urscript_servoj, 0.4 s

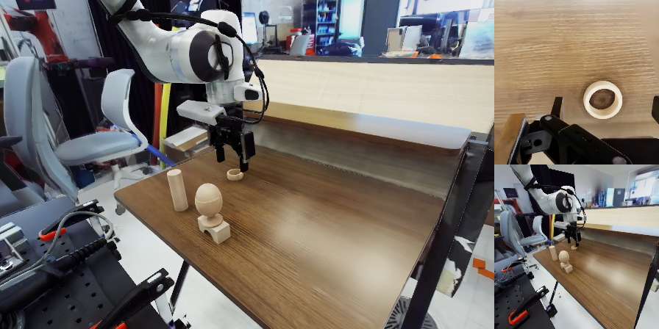R joints 1 50 8 -93 -10 142 14, 666 102 35, -3 0 -100, 0 100 0, 88. Camera 286 -385 334, 60 67 -43, 72 -69 -7
servoj([0.0187, 0.8783, 0.1426, -1.6239, -0.1808, 2.4717, 0.2473])
rq_move(1)

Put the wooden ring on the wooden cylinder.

servoj([0.0225, 0.9135, 0.1338, -1.6117, -0.1889, 2.5204, 0.2515])
